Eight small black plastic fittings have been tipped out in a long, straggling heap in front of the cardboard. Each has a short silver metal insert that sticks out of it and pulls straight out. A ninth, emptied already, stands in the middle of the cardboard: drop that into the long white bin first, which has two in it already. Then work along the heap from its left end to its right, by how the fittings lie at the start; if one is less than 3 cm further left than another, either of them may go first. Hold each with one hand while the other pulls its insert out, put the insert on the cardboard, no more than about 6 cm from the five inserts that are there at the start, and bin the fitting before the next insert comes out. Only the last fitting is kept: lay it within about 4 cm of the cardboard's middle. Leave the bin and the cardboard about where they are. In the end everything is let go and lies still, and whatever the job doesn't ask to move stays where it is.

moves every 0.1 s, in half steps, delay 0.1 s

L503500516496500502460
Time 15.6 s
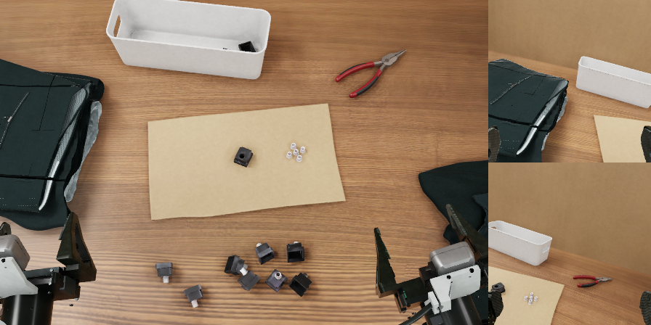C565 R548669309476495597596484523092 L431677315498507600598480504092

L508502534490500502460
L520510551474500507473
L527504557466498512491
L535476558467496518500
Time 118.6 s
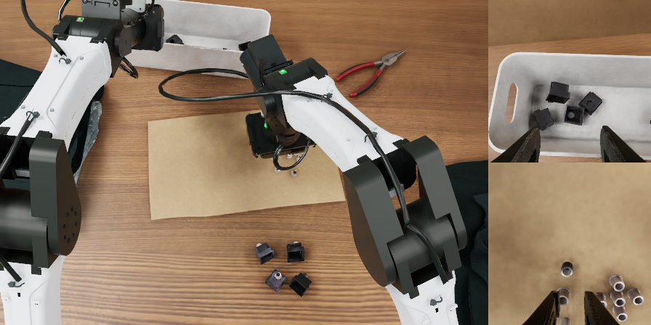C565 R511716360494598518598503518022 L459694404511572568599498486041

R541390484503502516500 L537462424492488494500
R541406478495502520500 L534464422488484493500
R533408476493500524500 L534464422486484491500
R527402481493500528500 L534464422484480491500
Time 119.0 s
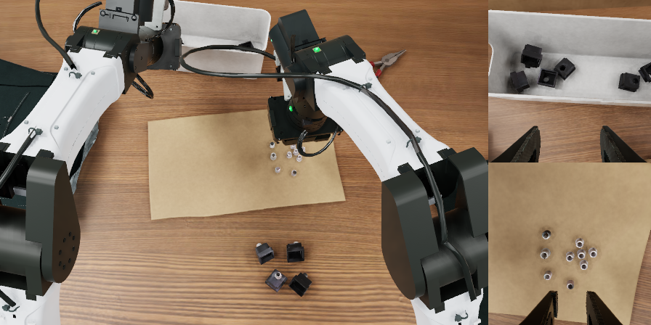C565 R520705356489599512599509515022 L466693392511579561599495490041

R523390487495500532500 L536468422481480489500
R520386489497500532500 L536470422479478489500
R518386489497500532500 L536474422477476489500
R515390487499500530500 L537474424475474489500
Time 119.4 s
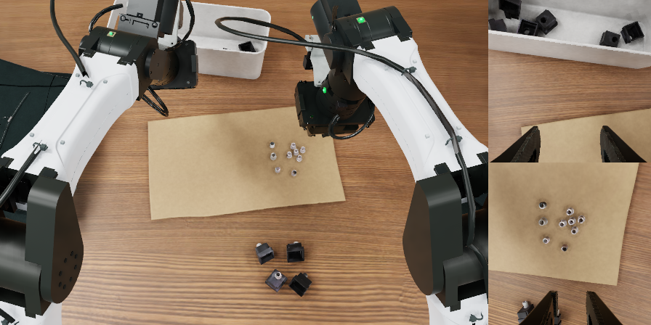C565 R526692354478598503597521510022 L472694378510588547599490498041

R513394487501498526500 L539468430475472489500
R512410489505498522500 L541458438477470487500
R508422494507498518500 L546456446479470487500
R502448494507498512500 L547468442477470487500
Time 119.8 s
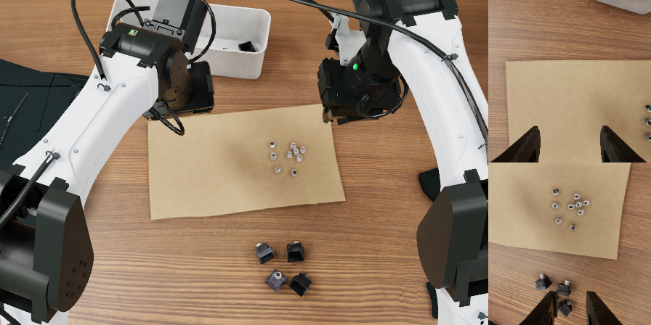C565 R530680352470595501595530508022 L476693364506596529599490512041

R496462496506498510500 L551480438473470487500
R496476496504498508500 L553494433471470489500
R496476496504498508500 L553502435470470491500
R496478498504498506500 L553512433468472493500
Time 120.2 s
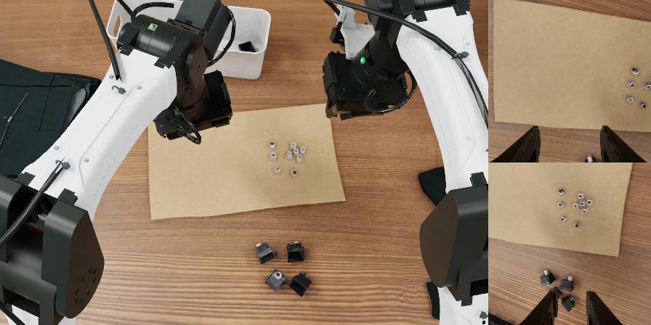C565 R529678352468595502595531509022 L483691352507599514596490525041

R498480498504498506500 L551516434470472495500
R498482498504500506500 L551516432474474497500
R500486496 L551516430476476497500
R500488494 L547524426476480499500
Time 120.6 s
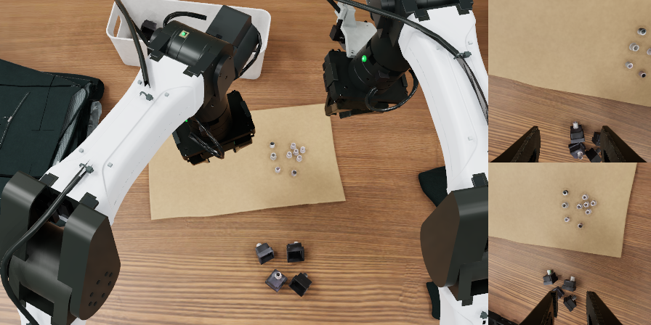C565 R529677352466594502594533509022 L491693341508600500593492536041

R500490494 L540532418474482501500
R500496494 L536534414476482503500
R500504496 L536532414480484503500
R502508496 L534532420486486503500
